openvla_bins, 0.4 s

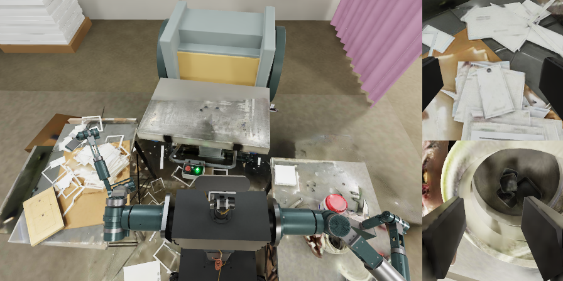R 658 501 1138, -34 62 71, 92 38 11, 40. L -830 9 1361, -56 11 82, 52 -72 45, 73. Camera 1320, -1 -54 -84

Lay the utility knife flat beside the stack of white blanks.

125 126 124 127 130 131 128 128 128 128 128 128 128 236
